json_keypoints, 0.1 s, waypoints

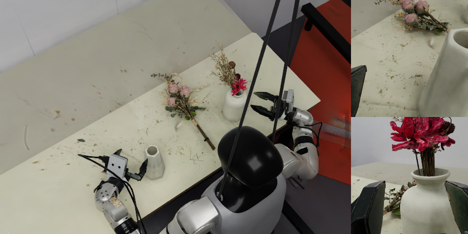R 240 -284 138, 77 60 23, 62 -78 -5, 47. L 295 148 135, 51 -83 -22, -84 -53 4, 82. Camera -256 376 1341, 42 -29 -86, -57 -82 0
{"right": {"points": [147.9, -355.3, 110.1, 219.3, -257.4, 139.3, 261.2, -310.1, 135.8]}, "left": {"points": [233.4, 247.3, 161.3, 252.2, 120.5, 137.6, 338.1, 174.9, 133.3]}}

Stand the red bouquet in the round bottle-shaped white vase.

{"right": {"points": [152.8, -351.4, 124.5, 229.6, -255.1, 143.6, 268.9, -309.4, 141.4]}, "left": {"points": [233.4, 247.3, 161.4, 252.1, 120.5, 137.8, 338.1, 174.9, 133.4]}}
